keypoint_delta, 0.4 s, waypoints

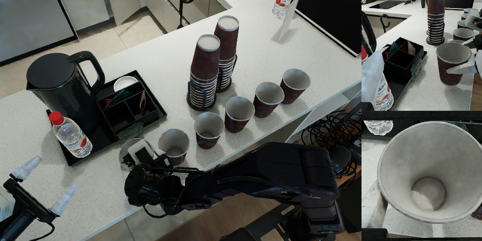R -108 603 232, -51 53 68, 79 -1 61, 81. L -255 484 152, 57 0 82, 82 7 -57, 94. Camera 736, 0 87 50, 100 0 0

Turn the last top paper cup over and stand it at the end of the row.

R489529494512499518514499499 L494501491497500508484498504
